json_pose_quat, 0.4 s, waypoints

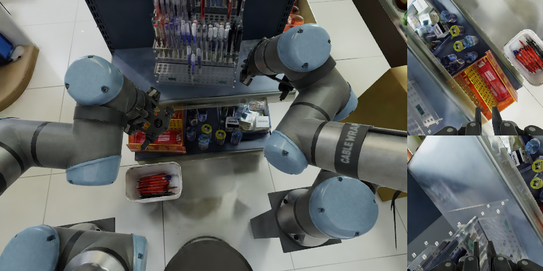R 429 -212 716, 60 6 -80, -67 59 -46, 13. L 317 84 682, 32 -9 -94, -68 67 -29, 16. Camera -21 -15 1250, 41 -6 -91, -15 -99 0
{"right": {"position": [0.429, -0.212, 0.716], "rotation": [0.295, -0.439, 0.840, -0.121], "gripper": 0.013}, "left": {"position": [0.317, 0.084, 0.682], "rotation": [0.129, -0.389, 0.906, -0.107], "gripper": 0.016}}

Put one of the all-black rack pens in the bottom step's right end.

{"right": {"position": [0.464, -0.221, 0.751], "rotation": [0.324, -0.129, 0.937, 0.031], "gripper": 0.014}, "left": {"position": [0.279, 0.171, 0.562], "rotation": [0.033, -0.616, 0.784, -0.069]}}
